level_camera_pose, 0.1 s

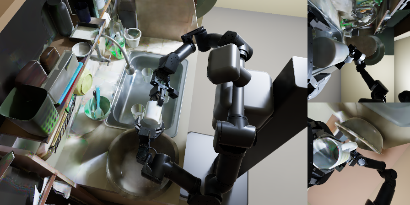R 3 1014 584, -20 1 -98, 57 -81 -13, 81. L -9 1008 530, 20 0 98, 98 1 -20, 107. Camera 1336, 0 85 52, 100 0 0
R501753396480501402557419487081 L498752383520500598598501480107

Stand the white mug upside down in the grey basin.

R501753396479501402557419487063
